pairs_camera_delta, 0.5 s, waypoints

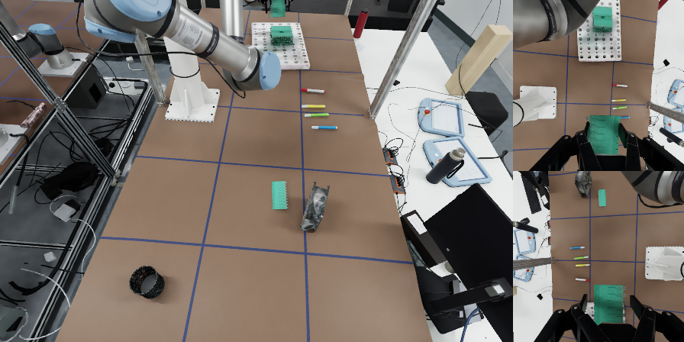R 87 -647 1065, 11 54 84, -99 0 13, 87. L 92 -718 1118, 11 62 78, 99 -2 -12, 60. Camera 1004, 1 -58 -82

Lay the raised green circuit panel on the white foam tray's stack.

R: rotation rx=+0.0 ry=-0.1 rz=+0.0 grip=+1 | L: position x=+102 y=-16 z=+187 rotation rx=+1.0 ry=-3.8 rz=+1.1 grip=-33
